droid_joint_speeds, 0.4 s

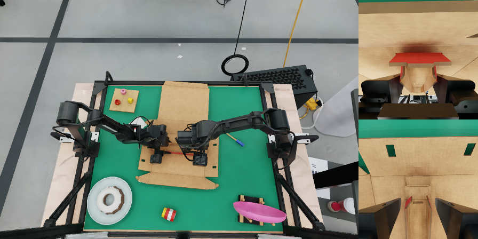R joints 2 119 87 -59 -1 7, -13 -81 47, -1 -1 -100, -99 10 1, 51. L joints 3 103 35 23 5 6, 2 68 15, -6 -70 -71, 100 -9 1, 45. Camera -284 9 1012, 40 1 -91, 1 -100 -1

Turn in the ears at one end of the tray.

[0.00, 0.02, -0.05, 0.08, 0.00, 0.01, 0.35, 0.00, 0.00, 0.00, 0.00, 0.00, 0.00, 0.50]
